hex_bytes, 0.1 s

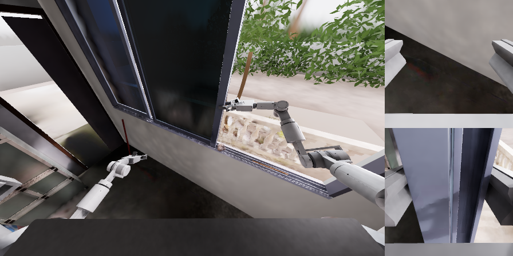R 211 392 704, -84 26 48, 50 0 87, 54. L -465 823 570, 1 71 70, 100 0 -2, 74. Base. Camera 860, 0 65 76, 100 1 0

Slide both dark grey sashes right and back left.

8127FC8278097FE7FED3280780D8078008008000008008007F8
